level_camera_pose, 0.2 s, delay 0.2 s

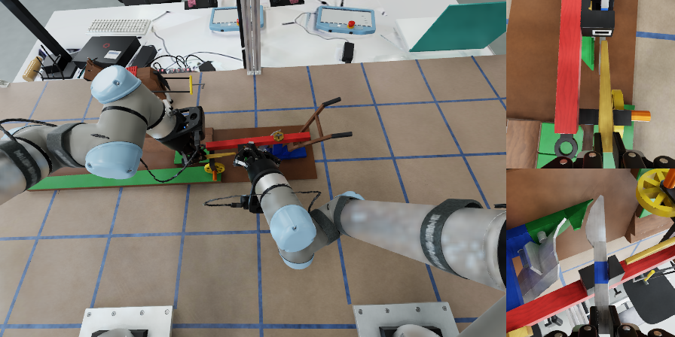R -32 542 309, -28 47 83, -91 -40 -8, 13. L -184 572 304, 26 97 4, 12 1 -99, 14. Camera 696, -4 91 41, 100 5 0
R492635327472547583409460492013 L454643326526597504512501401014

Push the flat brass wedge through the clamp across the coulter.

R492635329471547583409459492000 L454643326526597504512501401000
